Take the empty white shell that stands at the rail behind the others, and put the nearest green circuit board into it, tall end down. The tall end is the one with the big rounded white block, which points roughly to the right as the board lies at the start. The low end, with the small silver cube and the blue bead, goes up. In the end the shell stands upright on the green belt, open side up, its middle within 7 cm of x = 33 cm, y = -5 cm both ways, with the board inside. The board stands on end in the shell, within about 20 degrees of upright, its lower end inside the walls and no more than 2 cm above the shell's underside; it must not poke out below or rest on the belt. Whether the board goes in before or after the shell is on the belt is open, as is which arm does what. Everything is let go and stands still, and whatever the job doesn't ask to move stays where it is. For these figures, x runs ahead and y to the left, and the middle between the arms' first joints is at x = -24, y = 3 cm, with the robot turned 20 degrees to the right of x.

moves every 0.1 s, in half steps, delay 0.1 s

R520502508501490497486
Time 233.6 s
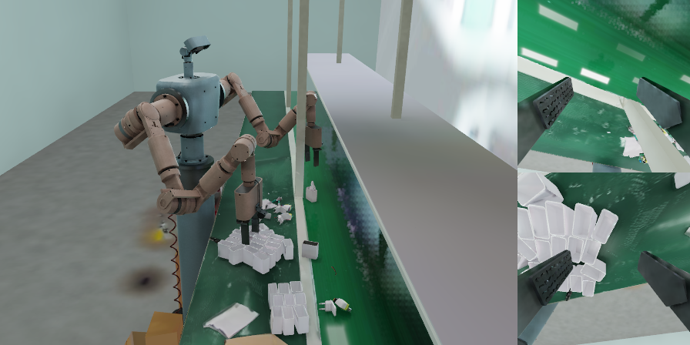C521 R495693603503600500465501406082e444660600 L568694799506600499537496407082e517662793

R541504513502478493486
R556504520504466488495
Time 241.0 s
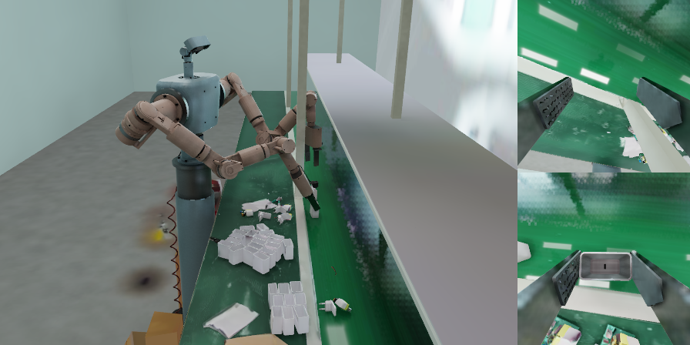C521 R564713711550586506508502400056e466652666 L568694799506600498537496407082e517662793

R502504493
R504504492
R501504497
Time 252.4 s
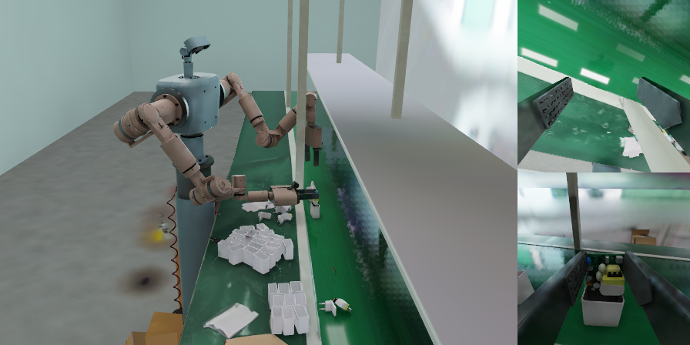C521 R564698711599500510510494401044e447673647 L568694799506600498537496407082e517662793

R499508503
R499508503
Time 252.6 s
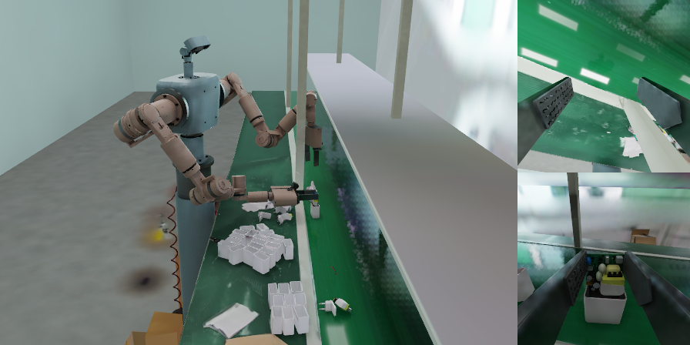C521 R564700711600500510510494401044e447673648 L568694799506600498537496407082e517662793

R499508503
R501508502502500499500
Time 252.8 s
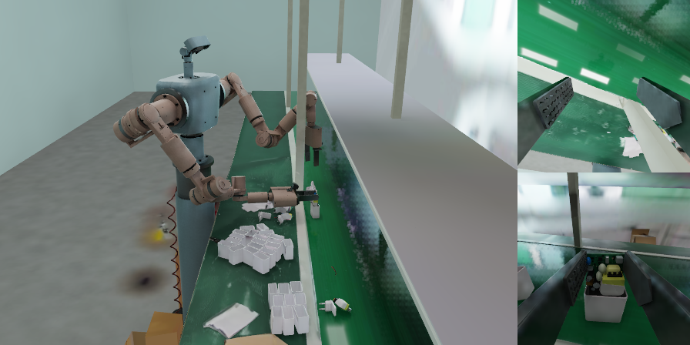C521 R564700712600500510510494401044e447673649 L568694799506600498537496407082e517662793

R500510500504500499500
R499510498504500501500e488508507
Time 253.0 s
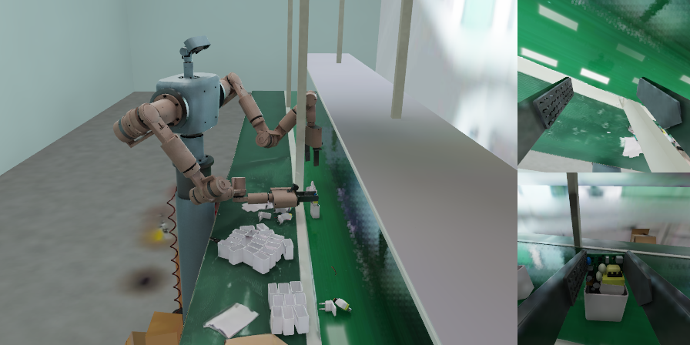C521 R564701712600500510510495401044e447673649 L568694799506600498537496407082e517662793

R499510498507500502500e487510505
R499506498
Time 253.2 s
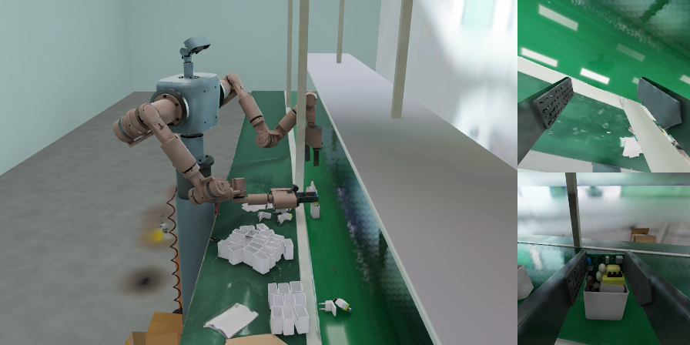C521 R564702711600499509509497400044e446674650 L568694799506600498537496407082e517662793

R499502498
hold
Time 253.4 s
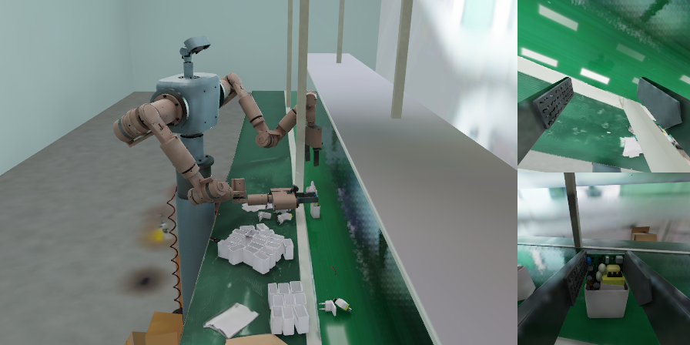C521 R564702711600499509509499400044e445674650 L568694799506600498537496407082e517662793

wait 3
R502504499
R504508499502500499500
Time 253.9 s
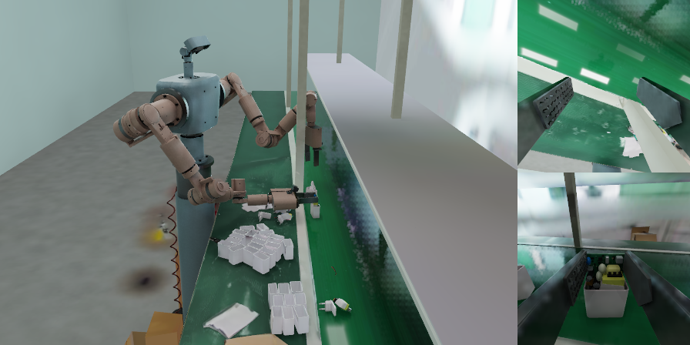C521 R564703711600499509509499400044e445674650 L568694799506600498537496407082e517662793

R502514499
R500520500503500501500
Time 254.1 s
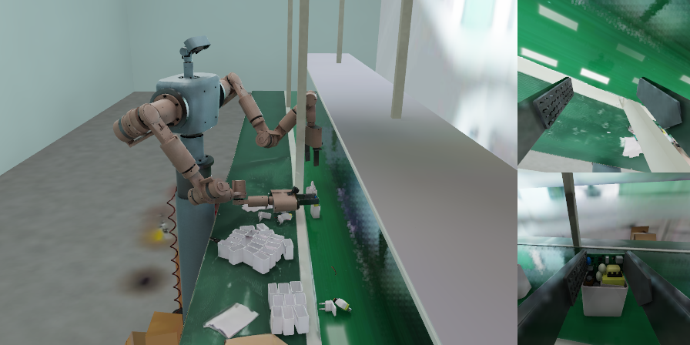C521 R564704710600499509509500400044e445674651 L568694799506600498537496407082e517662793

R500512500
hold
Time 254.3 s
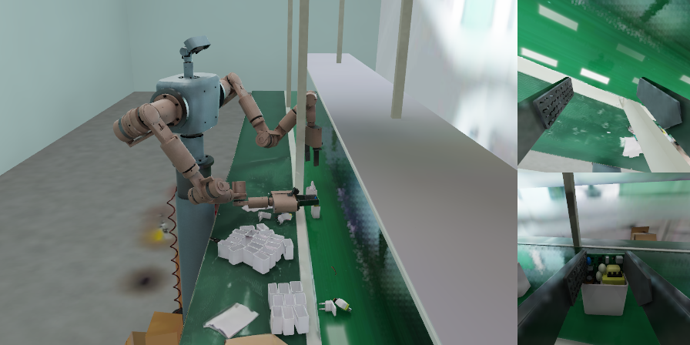C521 R564705711600499509509500400044e445674652 L568694799506600498537496407082e517662793

hold
hold
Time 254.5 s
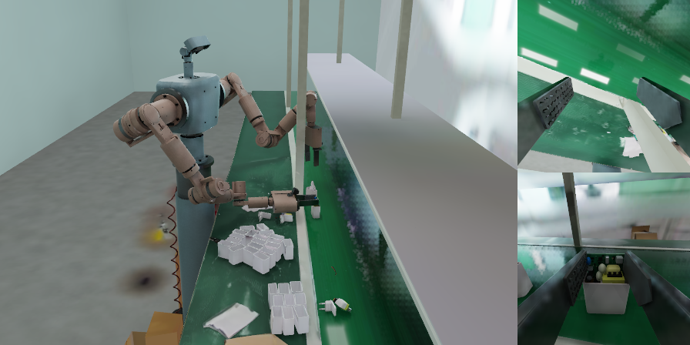C521 R564705711600499509509501400044e445674652 L568694799506600498537496407082e517662793

hold
R500500500500500500515
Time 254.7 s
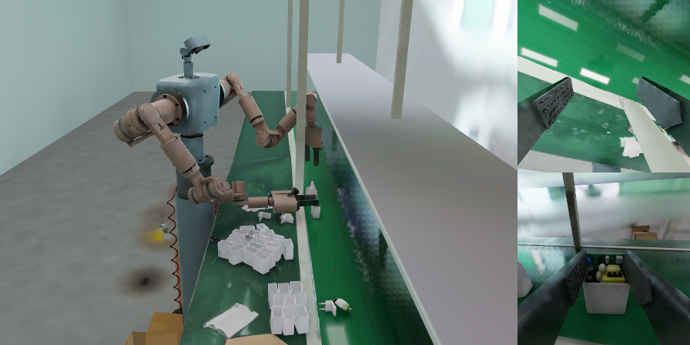C521 R564705711600499509509501400044e445674652 L568694799506600498537496407082e517662793

R500500500500500500515
R500500500500500500506
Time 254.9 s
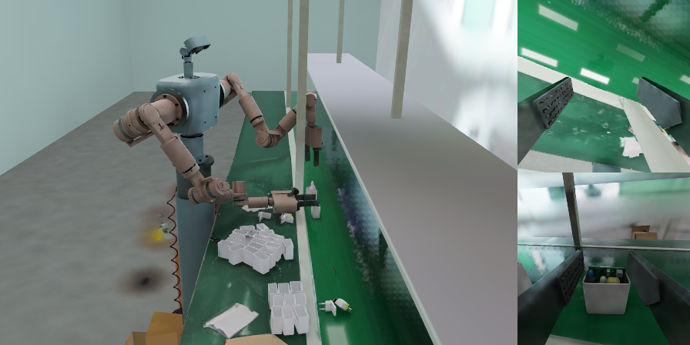C521 R564705711600499509509501400055e445674652 L568694799506600498537496407082e517662793

hold
hold
